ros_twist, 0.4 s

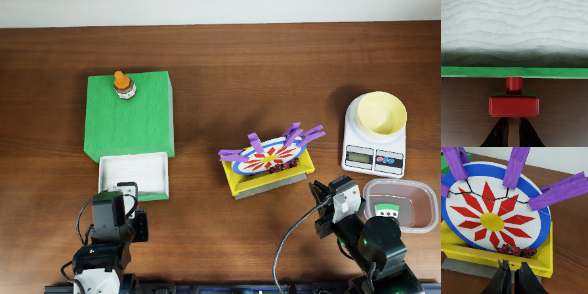R 219 -148 159, 84 42 -34, 45 -89 0, 2. L 187 261 28, 48 4 -88, 7 -100 0, 10. Camera 28 40 906, 35 1 -94, -1 -100 -1

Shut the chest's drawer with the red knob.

right_twist: {linear: {x: 0.000, y: 0.000, z: 0.000}, angular: {x: 0.00, y: 0.00, z: 0.00}}
right_gripper: {position: 0.002}
left_twist: {linear: {x: 0.115, y: 0.008, z: 0.000}, angular: {x: -0.02, y: 0.01, z: -0.01}}
left_gripper: {position: 0.010}
